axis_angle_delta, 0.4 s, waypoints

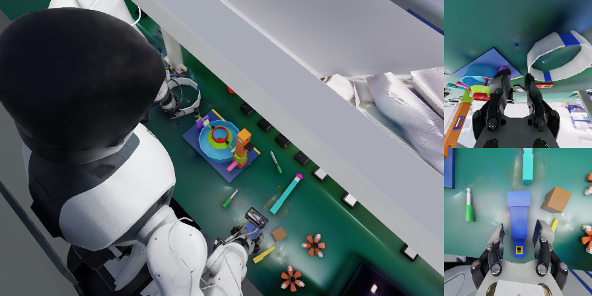R 189 -325 50, 59 7 -80, 12 -99 1, 63. L 308 185 96, 22 -15 -97, 51 86 -2, 27. Camera 54 -318 1131, 24 25 -94, 71 -70 0

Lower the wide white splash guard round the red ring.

right position: 0.0 0.0 0.0; gripper: 6.4
left position: 3.9 1.3 -1.3; rotation: 0.12 -0.13 0.98 6.8; gripper: 2.7
